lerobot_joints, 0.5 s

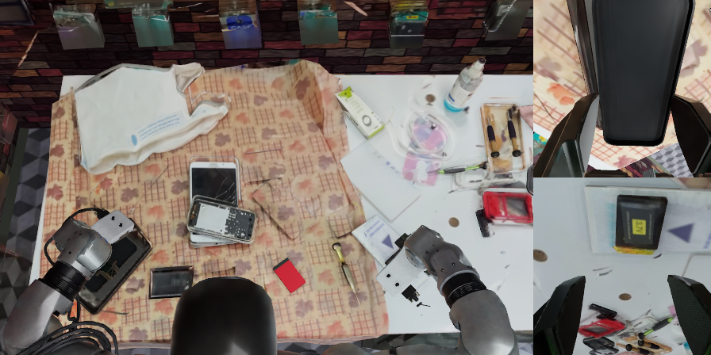R joints -73 -104 81 -10 -16 -18 56, 224 -330 100, 14 -22 -97, 80 60 -2, 57. L joints -65 77 -55 -6 -23 79 -59, 244 276 61, -2 0 -100, -67 -74 1, 52. Camera -5 -28 1027, 40 -2 -92, -4 -100 0
{"right_j1.pos": -72.5, "right_j2.pos": -104.1, "right_j3.pos": 81.0, "right_j4.pos": -9.8, "right_j5.pos": -15.9, "right_j6.pos": -18.0, "right_j7.pos": 55.7, "right_grip.pos": 70, "left_j1.pos": -65.3, "left_j2.pos": 77.4, "left_j3.pos": -54.7, "left_j4.pos": -5.6, "left_j5.pos": -23.5, "left_j6.pos": 79.5, "left_j7.pos": -59.1, "left_grip.pos": 64}

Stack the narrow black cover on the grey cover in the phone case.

{"right_j1.pos": -72.5, "right_j2.pos": -104.1, "right_j3.pos": 81.0, "right_j4.pos": -9.8, "right_j5.pos": -15.9, "right_j6.pos": -18.0, "right_j7.pos": 55.7, "right_grip.pos": 69, "left_j1.pos": -64.0, "left_j2.pos": 77.1, "left_j3.pos": -52.9, "left_j4.pos": -3.8, "left_j5.pos": -24.3, "left_j6.pos": 79.9, "left_j7.pos": -57.6, "left_grip.pos": 14}
